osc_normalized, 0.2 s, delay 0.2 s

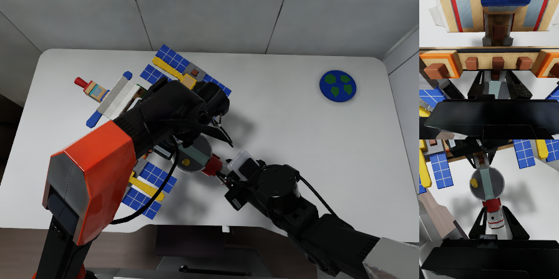R 291 -4 152, 52 64 -57, 78 -63 1, 30. L 362 138 132, 19 34 -92, 90 -43 3, 38. Camera 178 23 690, 32 2 -95, 8 -100 0

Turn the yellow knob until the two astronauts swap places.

[0.000, 0.000, 0.000, 0.000, 0.000, 0.000, 0.36, 0.001, -0.031, -0.115, -0.146, 0.074, 0.026, 0.99]
